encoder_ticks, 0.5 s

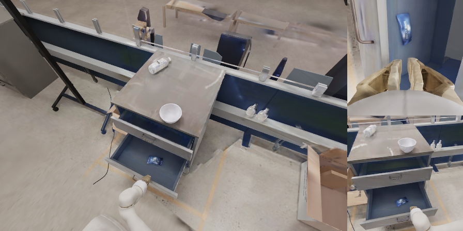R joints -28 45 71 124 -116 51 15, 495 -54 -314, 69 14 -71, 69 14 71, 9. Camera 391 -336 814, 46 32 -83, 57 -82 0
1733,2562,2857,3464,730,2632,2218,9

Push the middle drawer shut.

1676,2663,2907,3557,606,2772,2286,0
